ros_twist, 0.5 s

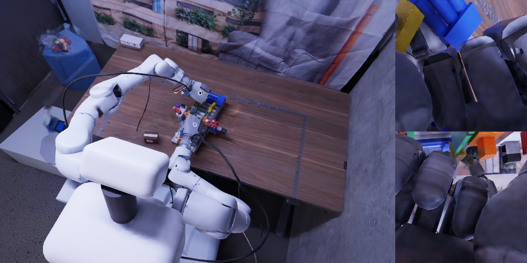R 516 67 133, 65 43 -63, -74 56 -37, 64, tips -58 -127 242, -54 -203 242, -19 -136 143, 4 -133 146, 21 -137 140. L 647 41 103, 65 7 -75, 4 -100 -5, 10, tips -76 156 213, -76 175 214, -35 142 113, -14 142 110, 7 145 107. Camera -170 -242 1221, 48 18 -86, 34 -94 0

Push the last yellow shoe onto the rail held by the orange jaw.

right_twist: {linear: {x: 0.000, y: 0.000, z: 0.000}, angular: {x: 0.00, y: 0.00, z: 0.00}}
right_gripper: {position: 0.066}
right_thumb: {thumb_x: 0.000, thumb_y: 0.000, thumb_z: 0.000}
right_index: {index_x: 0.000, index_y: 0.000, index_z: 0.000}
right_middle: {middle_x: 0.000, middle_y: 0.000, middle_z: 0.000}
right_ring: {ring_x: 0.000, ring_y: 0.000, ring_z: 0.000}
right_little: {little_x: 0.000, little_y: 0.000, little_z: 0.000}
left_twist: {linear: {x: -0.013, y: 0.003, z: -0.003}, angular: {x: 0.00, y: 0.00, z: 0.00}}
left_gripper: {position: 0.000}
left_thumb: {thumb_x: 0.000, thumb_y: 0.000, thumb_z: 0.000}
left_index: {index_x: 0.000, index_y: 0.000, index_z: 0.000}
left_middle: {middle_x: 0.000, middle_y: 0.000, middle_z: 0.000}
left_ring: {ring_x: 0.000, ring_y: 0.000, ring_z: 0.000}
left_little: {little_x: 0.000, little_y: 0.000, little_z: 0.000}
